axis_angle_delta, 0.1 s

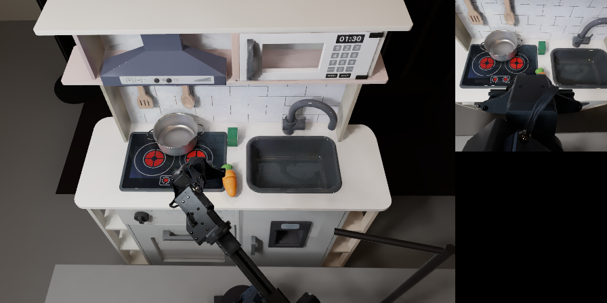R 218 71 215, 76 -7 -65, -6 -100 4, 15. Camera -200 9 864, 57 1 -82, -2 -100 -3

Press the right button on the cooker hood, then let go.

position: 4.0 3.6 2.7; rotation: 0.00 -0.99 0.11 14.7; gripper: 0.0
